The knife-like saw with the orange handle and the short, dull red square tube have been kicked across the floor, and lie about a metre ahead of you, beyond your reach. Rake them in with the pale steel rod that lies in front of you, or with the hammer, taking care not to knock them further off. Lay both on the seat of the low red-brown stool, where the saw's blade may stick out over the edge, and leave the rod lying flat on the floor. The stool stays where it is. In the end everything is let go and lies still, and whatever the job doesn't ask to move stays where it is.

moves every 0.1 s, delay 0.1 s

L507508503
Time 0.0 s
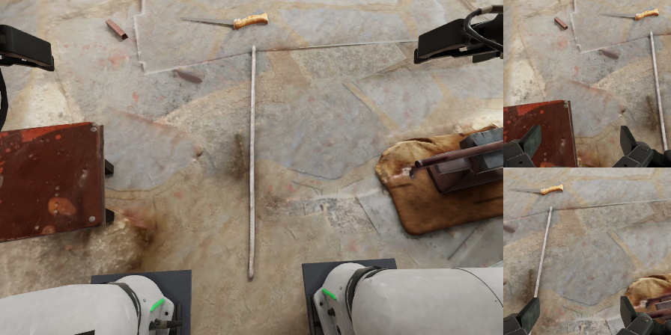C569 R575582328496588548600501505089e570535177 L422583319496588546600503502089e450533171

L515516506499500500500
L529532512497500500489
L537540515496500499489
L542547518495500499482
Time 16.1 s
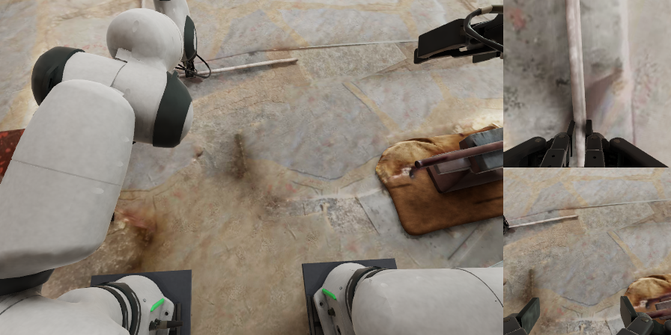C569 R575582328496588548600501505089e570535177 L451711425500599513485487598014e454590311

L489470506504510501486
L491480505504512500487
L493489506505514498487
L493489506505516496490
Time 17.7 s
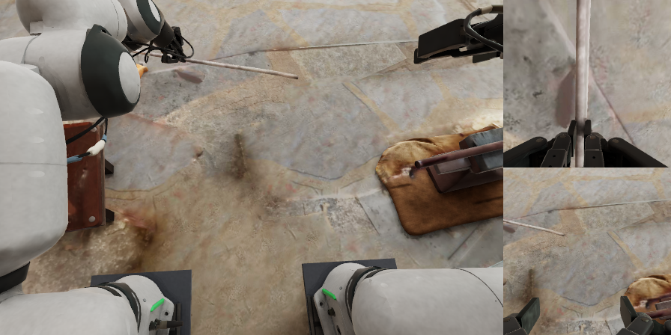C569 R575582328496588548600501505089e570535177 L446698429529594518524475594013e436581312

L501498501
L501498501
L501498501
L501498501
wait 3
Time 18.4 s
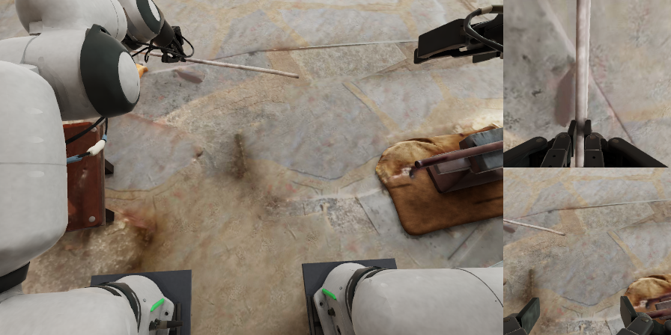C569 R575582328496588548600501505089e570535177 L446698429530594518524475594013e436581312

hold
L500500501499497501490
L500500501499493501490
L501500500499489501490
L501500500500488501490
L500500499500486501490
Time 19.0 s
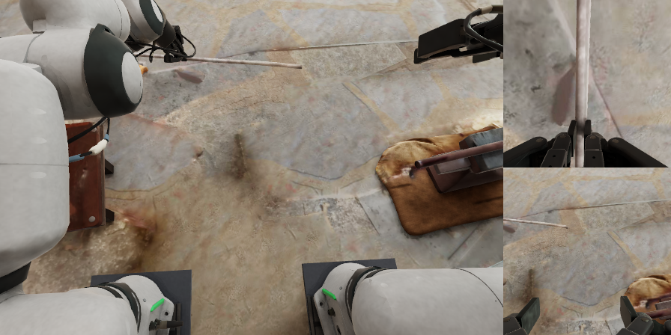C569 R575582328496588548600501505089e570535177 L447697430528594520513476596013e437580312

L499500500500485500490
L499500499500483500490
L499500499499483501490
L500500499500483501490
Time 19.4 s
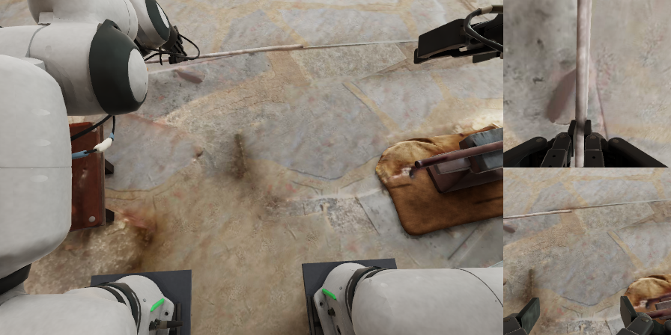C569 R575582328496588548600501505089e570535177 L447697430523594525491476597013e441577312

L501500500500484501490
L499500500500486501490
L498500499500487501490
L499498501501489500490
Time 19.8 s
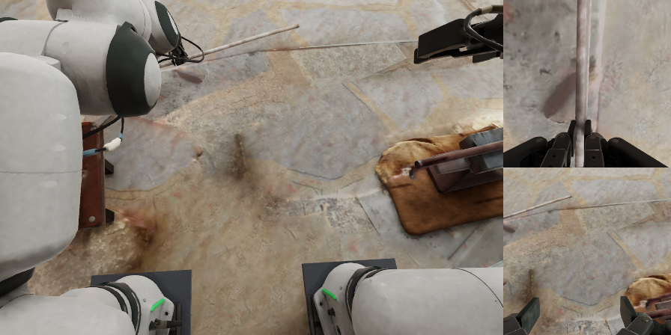C569 R575582328496588548600501505089e570535177 L448698430517594529469477592013e445575311

L499499500501491501490
L499500499500500501490
L498499500500507502490
L497499500500513501490
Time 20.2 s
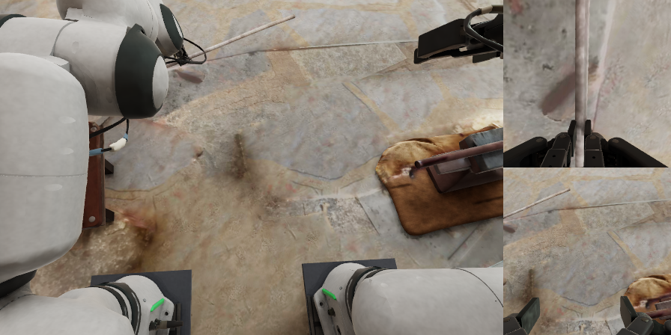C569 R575582328496588548600501505089e570535177 L448698430515594531464476590013e447575311

L498498501500515501490
L503499497500518501490
L508500495500520501490
L513500492500521500490
